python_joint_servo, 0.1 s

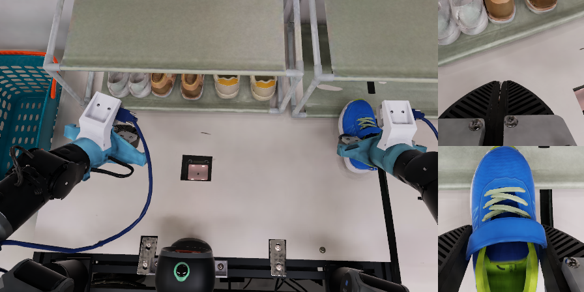R joints -17 79 -31 30 18 -42, 304 -336 200, 53 1 -85, 2 -100 0, 61. L joints -23 75 -33 2 18 -2, 299 175 226, 55 -20 -81, -35 -94 0, 0. Camera 88 -18 846, 29 0 -96, 3 -100 0
right.servo_j([-0.289, 1.387, -0.541, 0.524, 0.310, -0.730])
right.gripper.move(0.061)
left.servo_j([-0.402, 1.301, -0.584, 0.027, 0.313, -0.037])
left.gripper.move(0.000)

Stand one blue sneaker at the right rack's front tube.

right.servo_j([-0.276, 1.429, -0.529, 0.598, 0.237, -0.786])
right.gripper.move(0.026)
